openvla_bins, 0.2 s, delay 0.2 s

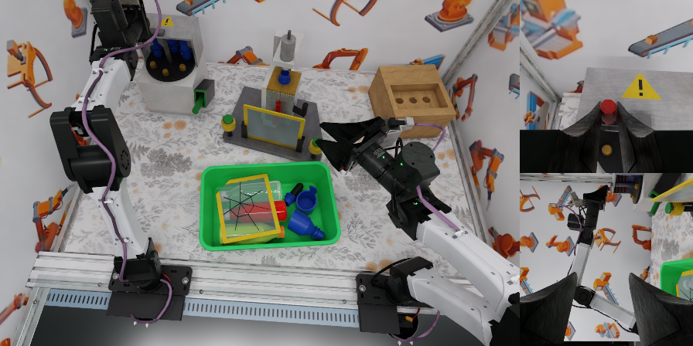R 143 -85 689, -62 -70 36, -1 47 88, 59. L -315 -412 858, 2 -80 60, 100 3 0, 16. Camera 850, 1 -47 -88

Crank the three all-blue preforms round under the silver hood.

128 128 128 128 128 128 162 127 128 128 128 128 128 140
